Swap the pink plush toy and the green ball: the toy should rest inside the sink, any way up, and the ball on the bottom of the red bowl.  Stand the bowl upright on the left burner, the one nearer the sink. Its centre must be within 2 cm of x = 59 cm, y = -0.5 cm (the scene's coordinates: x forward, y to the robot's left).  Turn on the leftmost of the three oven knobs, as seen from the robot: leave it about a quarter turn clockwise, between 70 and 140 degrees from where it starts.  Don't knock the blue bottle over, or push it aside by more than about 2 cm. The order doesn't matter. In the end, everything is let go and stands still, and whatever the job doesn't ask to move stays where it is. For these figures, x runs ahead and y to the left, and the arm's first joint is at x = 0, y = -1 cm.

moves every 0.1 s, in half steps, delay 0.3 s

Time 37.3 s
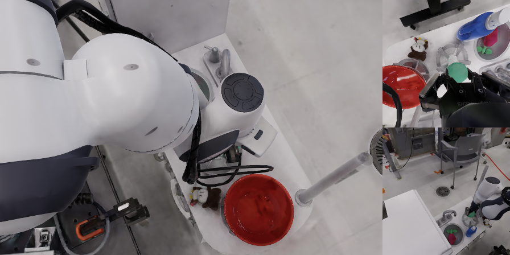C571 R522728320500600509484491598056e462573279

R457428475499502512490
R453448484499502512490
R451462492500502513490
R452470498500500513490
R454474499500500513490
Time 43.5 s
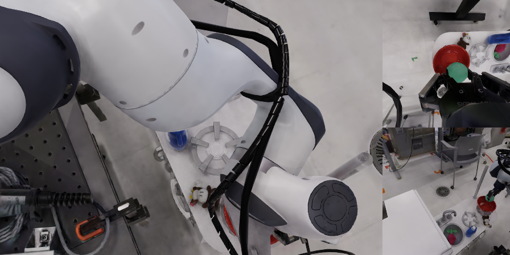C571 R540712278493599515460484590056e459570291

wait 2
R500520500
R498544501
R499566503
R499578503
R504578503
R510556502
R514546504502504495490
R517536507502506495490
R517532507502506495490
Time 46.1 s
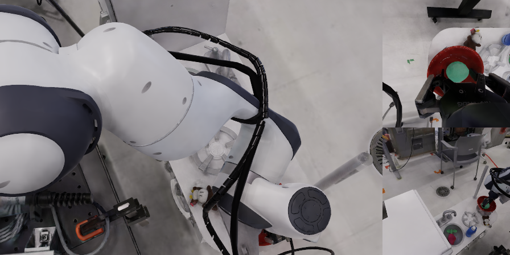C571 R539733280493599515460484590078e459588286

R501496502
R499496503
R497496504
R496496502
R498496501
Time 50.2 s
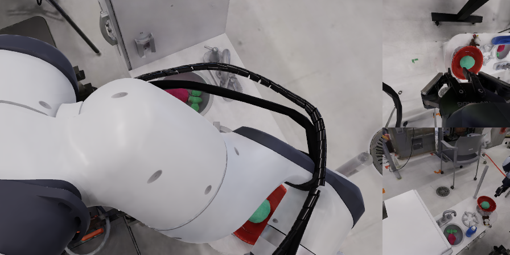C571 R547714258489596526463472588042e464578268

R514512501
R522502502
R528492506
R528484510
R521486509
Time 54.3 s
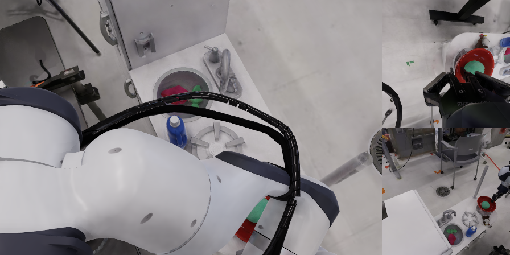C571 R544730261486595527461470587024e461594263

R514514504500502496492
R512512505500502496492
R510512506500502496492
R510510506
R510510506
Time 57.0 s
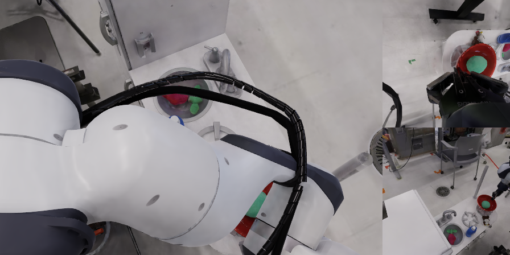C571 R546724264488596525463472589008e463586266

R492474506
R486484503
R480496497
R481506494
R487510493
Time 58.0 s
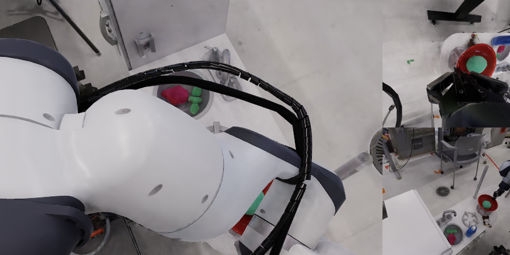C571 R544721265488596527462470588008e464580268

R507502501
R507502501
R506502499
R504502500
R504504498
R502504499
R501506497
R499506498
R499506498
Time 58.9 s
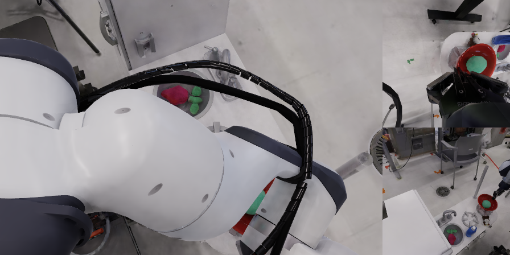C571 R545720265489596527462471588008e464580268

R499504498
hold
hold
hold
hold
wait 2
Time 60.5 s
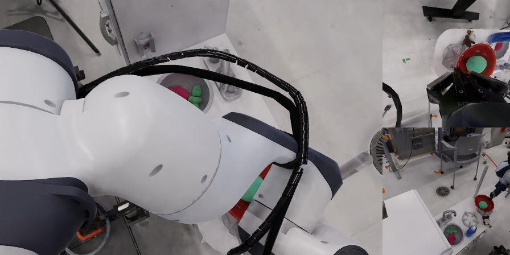C571 R543722276488595529462468587008e463580273

R449470523
R474470485
R484472474
R486476482
R483478493
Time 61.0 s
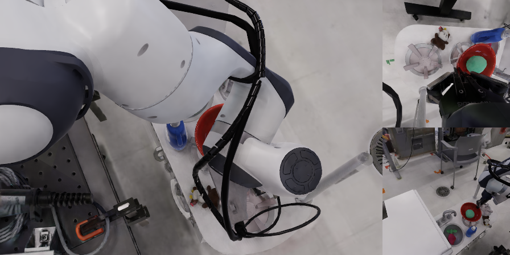C571 R531724303487595527461470587008e459575291

R479484500
R476492501
R477502499
R481506494
R492508493
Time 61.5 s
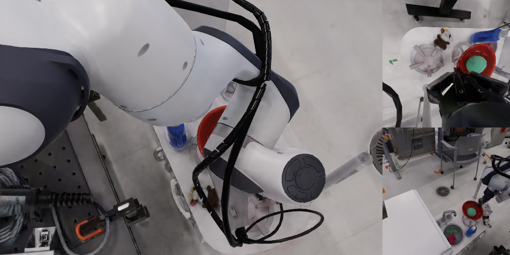C571 R531720301489595528462470588008e459571290

R500506496
R504502500
R507502501
R507502501
R507502501
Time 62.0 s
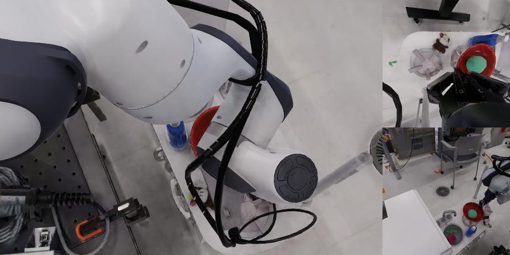C571 R528720301488595527462470587008e459569290

R507502501
R507502501
R504502500
R504502500
R502504499
R502504499
R501504497
R501504497
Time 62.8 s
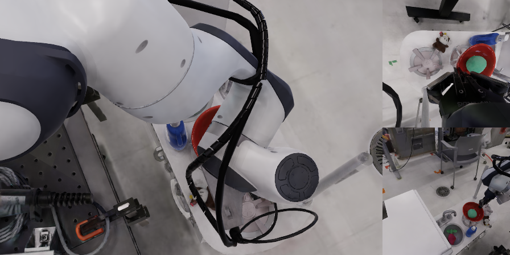C571 R529720301488595527462470587008e459569290

R501504497
R501504497
R497520504
R495532507
R494534510
R493536513
R496534514
R498530517
R499526516
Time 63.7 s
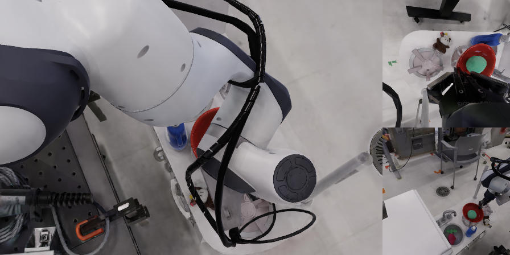C571 R528723301488596527461470587008e459572290

R501520515
R500518513
R499520512
R499520512
R501516511501504497529
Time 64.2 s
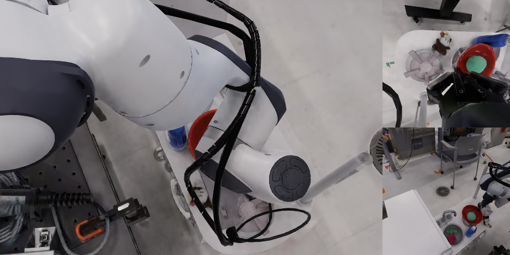C571 R527728302487595527461470587008e459576290

R503512510501504497529
R503506510501504497527
R503504510501504497518
R502504508501504497509
R502504508
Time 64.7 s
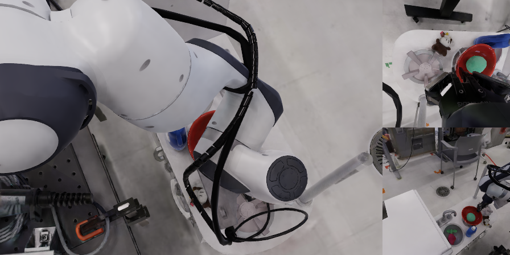C571 R526730302487596526461470587023e459578290

R499504507
R500504504
hold
hold
hold
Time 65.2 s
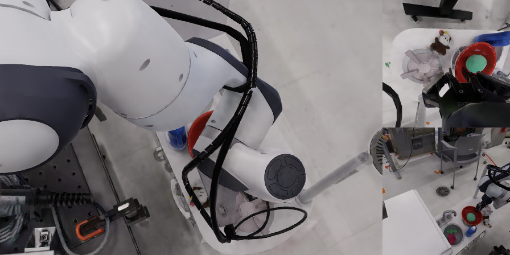C571 R527730303488596527461471587036e459578290

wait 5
R502474492
R506450486
R499410478
R489376472497498499500
R450390483495496498500
R412418501492494498500
R383452514488494495500
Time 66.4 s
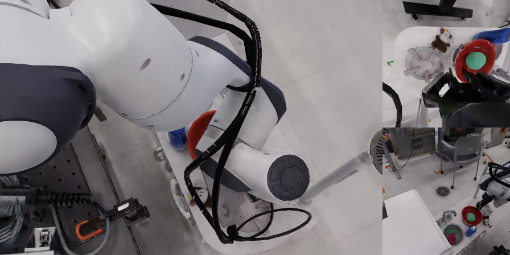C571 R530726302490596527462471588036e459575290

R366478526488494495500
R365488527487492493500
R372488523487492493500
R381488518489492492500
R386490515490492494500
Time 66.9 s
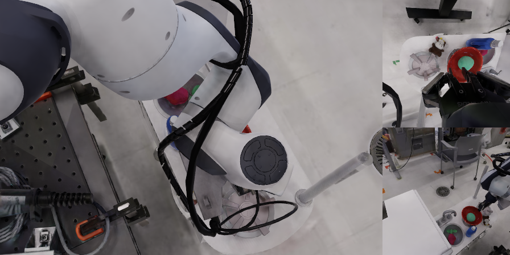C571 R520718304495597524462476589036e457561294

R395492511490492494500
R402506502493492495500
R408522497494492497500
R425526490497492499500
R437544484498494501500
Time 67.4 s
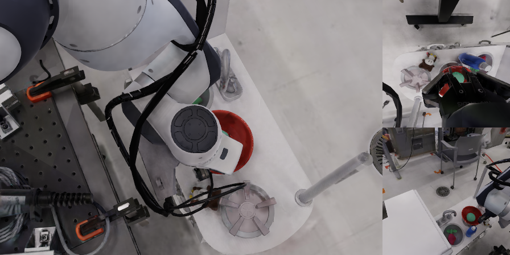C571 R501722310500598517460484590036e454558299

R448554478
R458556481
R473556487
R485552492
R494544497498494496500
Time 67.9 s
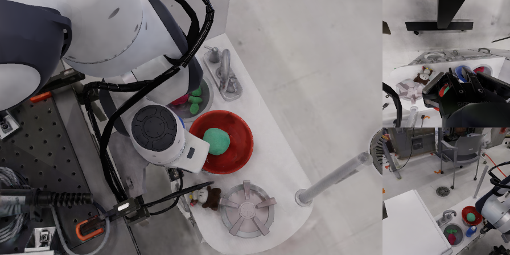C571 R487729309499599516459486590036e455563297

R496536497498494496500
R497530499498494496500
R499520498
R501518497
R500518496
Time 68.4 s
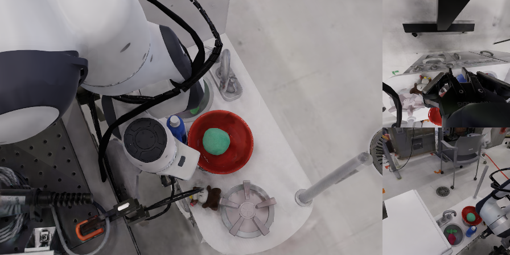C571 R483737309499599516459485590036e457571295

R500518496
R498520496
R500516496
R500512496
R500506496
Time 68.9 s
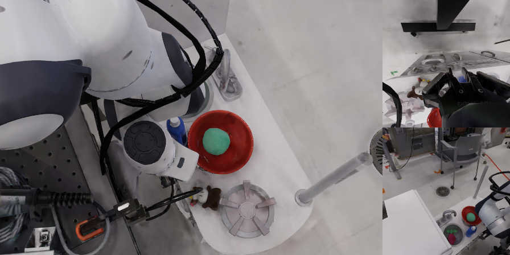C571 R483741309500599516459485590036e457574295

R500502496
R500500496497494499500
R500500496497494499500
R498500496
hold
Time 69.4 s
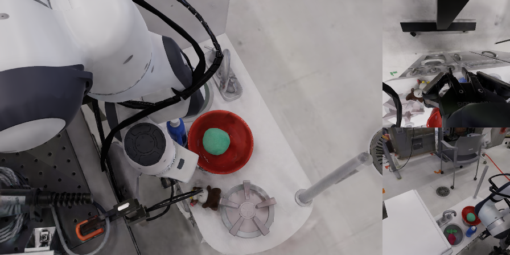C571 R483742309500599516459485590036e457576295

hold
hold
hold
hold
hold
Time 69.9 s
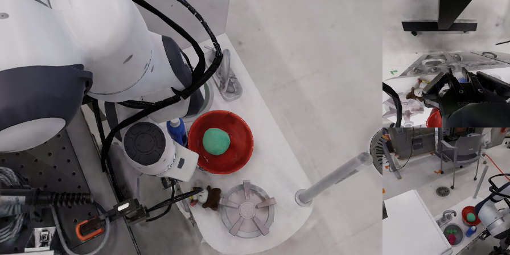C571 R483742308500599516457486589036e457576295

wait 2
R497520499
R496540500
R496554502
R497560504
R504556507
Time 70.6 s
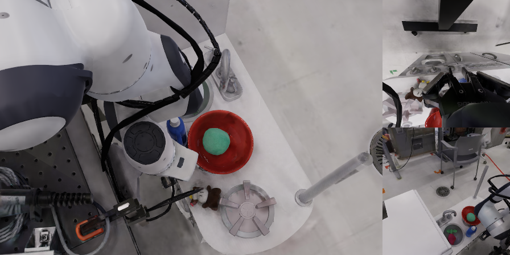C571 R482743308500599515456486589036e456577295

R509550509
R516540509
R519532510
R519526510
R517522511
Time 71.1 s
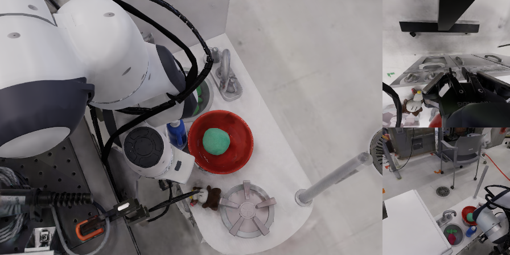C571 R481752309499599515456486589036e455585296

R515522510
R510524510
R507526510
R506530511
R503530510
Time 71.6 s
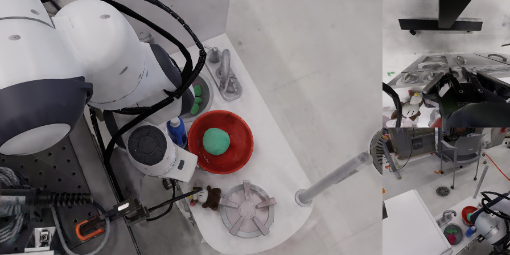C571 R483755309500599513456488589036e453589298

R503530510
R500524509505502502491
R500516509505502502491
R503512505507502501485e492508506
R507508505510502502492e497504504
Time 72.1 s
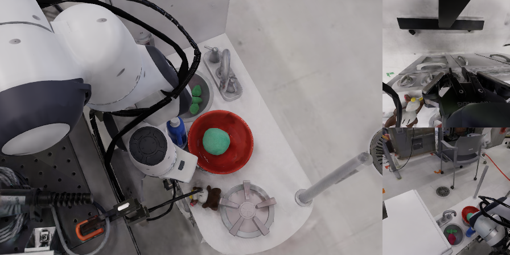C571 R483759310500599513456488589035e452593299

R508506502511500503487
R510504502513500502492
R508504502514500504484
R508502502514500504489
R508502502516500505492
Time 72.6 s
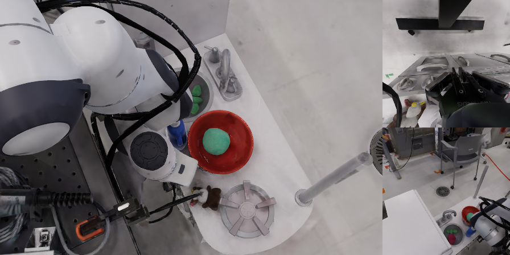C571 R483760309500599514457487589014e451594299

R508500502519500506494
R508500502520500508494
R508500502519500506494
R508502502514500504494
R510502502511500503493
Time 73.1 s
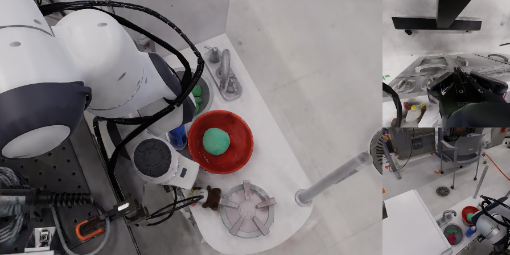C571 R483761309498598518457482588007e452594298

R509502500510500502493
R509502500510500502493
R509502500510500502493
R509502500508500502493
R509502500508500502493
R509502500508500502493
R509502500508500502529
R509502500508500502529
R509502500508500502528
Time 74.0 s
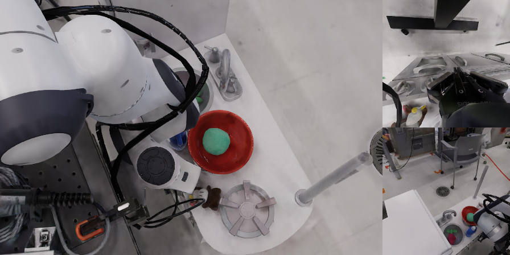C571 R483761309496598522457479588007e453593296

R506502503508502502519
R505500504507502501509
R502500504
R500500504
R498500505
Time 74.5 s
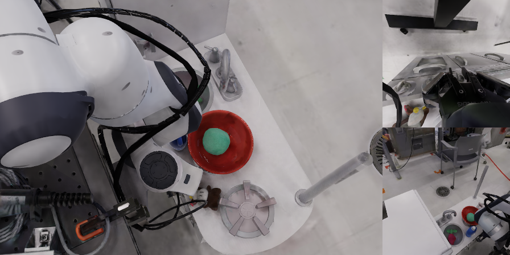C571 R483761309495597524457476587036e453593295

R498500505
R498500505
R498500505
R499500503
R497496499497502499500
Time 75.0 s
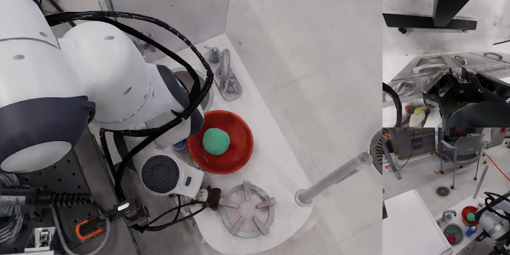C571 R484761309495597525458475587036e454593294

R493492495495500498500
R493482490491500496500
R490470485488500495500
R491450482486500494500
R492430481484500495500
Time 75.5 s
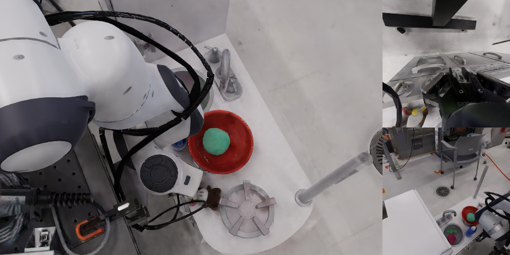C571 R483761310496596526458475587036e454593295

R494408480484500495500
R496392480485498497500
R501378484486498499500
R505368484489498501500e509368513
R514360492492500502500
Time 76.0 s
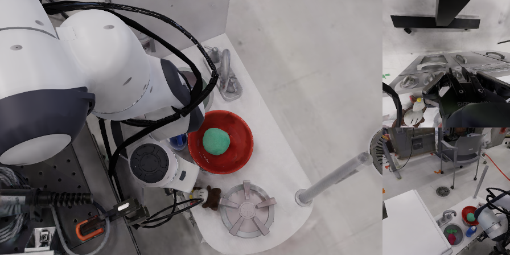C571 R484755308500598520457482589036e454588295

R524356499493500504500
R533350503494500501500
R528350501493500504500
R515362499494500506500
R504374498495502507500
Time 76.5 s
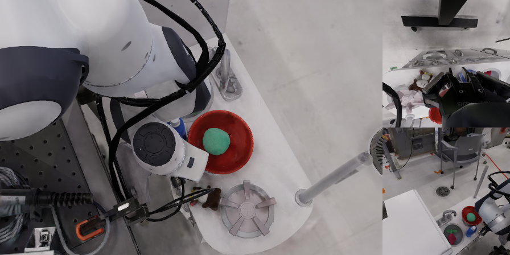C571 R491735310502598517456486589036e456570297

R491396496497502506500
R486414494497502506500
R481438490497502506500
R480458488497502506500
R480470488497502506500
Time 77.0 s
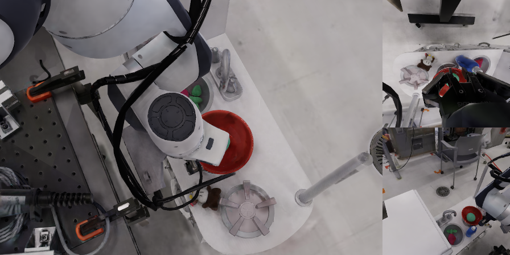C571 R498718312503599516456487589036e453554300

R481476490496500505500
R482478491
R485476492
R486478496
R492482498
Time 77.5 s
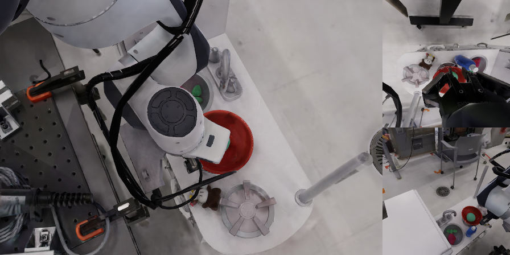C571 R497714311502599516456487589036e451550301

R495488498
R499496498
hold
R502506499
R503506501
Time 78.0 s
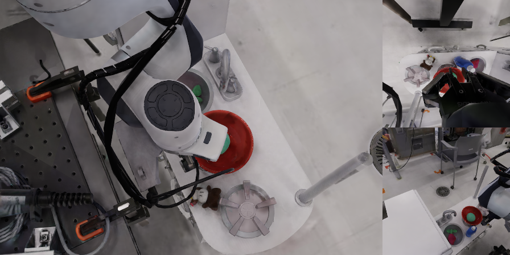C571 R495711310501599514456488589036e449547302

R503506501
R503506501
R503506501
R503506501
R503506501
R503506501
R503506501
R503506501
R504506503
R505504502
R505502502
R504502503
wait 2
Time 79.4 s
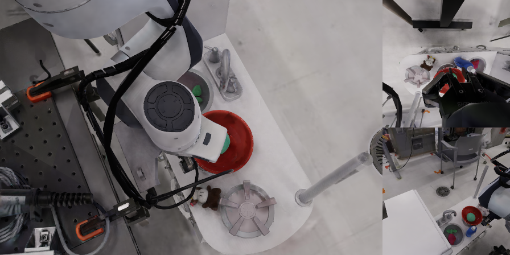C571 R495711310500599514456488589036e449547302

hold
hold
hold
hold
hold
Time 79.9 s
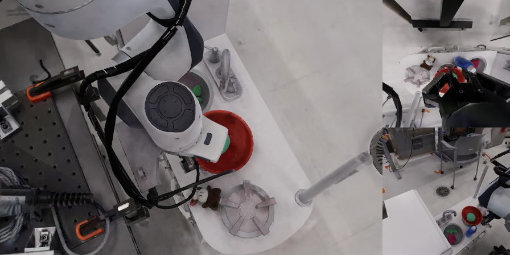C571 R495712310501599514456487589036e449547302

hold
hold
hold
hold
hold
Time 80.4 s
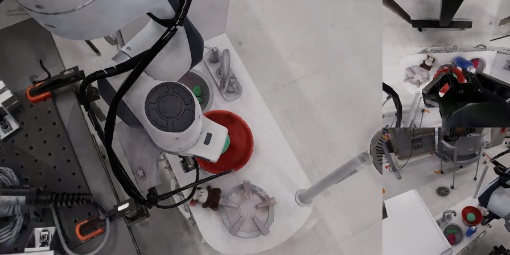C571 R495712310501599514456487589036e449547302

hold
hold
hold
hold
hold
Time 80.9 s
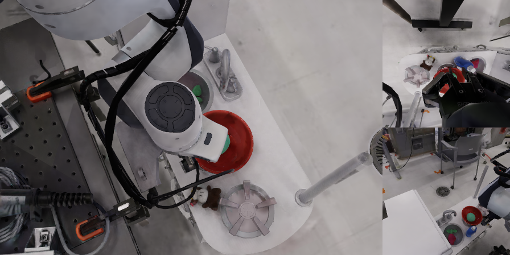C571 R495712310501599514456487589036e449547302

done
